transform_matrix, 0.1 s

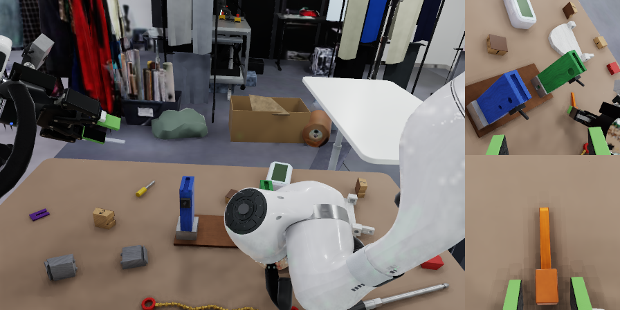R 398 -160 22, 44 -40 -80, -67 -74 0, 38. L 437 229 321, 40 -78 -48, -43 -62 66, 60. Camera -115 16 593, 87 -3 -49, -1 -100 6
right matrix: 0.597 -0.672 0.438 0.398 -0.540 -0.740 -0.401 -0.160 0.594 0.003 -0.805 0.022; gripper: 0.038
left matrix: 0.813 -0.426 0.397 0.437 0.060 -0.617 -0.785 0.229 0.579 0.662 -0.476 0.321; gripper: 0.060

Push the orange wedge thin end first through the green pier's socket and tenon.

right matrix: 0.595 -0.673 0.439 0.400 -0.542 -0.740 -0.399 -0.161 0.593 -0.001 -0.805 0.019
left matrix: 0.813 -0.425 0.398 0.437 0.061 -0.617 -0.784 0.229 0.579 0.662 -0.476 0.321
